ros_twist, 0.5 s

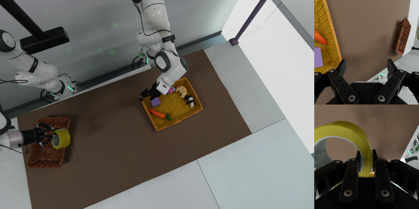R 437 -364 271, -7 61 -79, -98 12 18, 21. L 444 185 239, 7 -70 -71, -2 -71 70, 88. Camera 767 131 1204, -26 11 -96, 38 92 0

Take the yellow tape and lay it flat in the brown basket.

right_twist: {linear: {x: -0.003, y: -0.221, z: -0.111}, angular: {x: -0.81, y: 0.00, z: -0.25}}
right_gripper: {position: 0.000}
left_twist: {linear: {x: -0.019, y: 0.102, z: -0.092}, angular: {x: 0.77, y: 0.04, z: -0.10}}
left_gripper: {position: 0.088}
